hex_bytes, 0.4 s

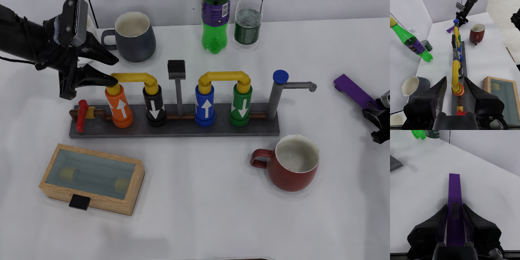R 368 700 457, -37 62 69, 80 -15 57, 30. L -158 536 436, 72 68 13, 2 16 -99, 35. Camera 719, -1 86 51, 100 2 0

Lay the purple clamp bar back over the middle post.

90983E72A800800800D38800800800800800800A3C
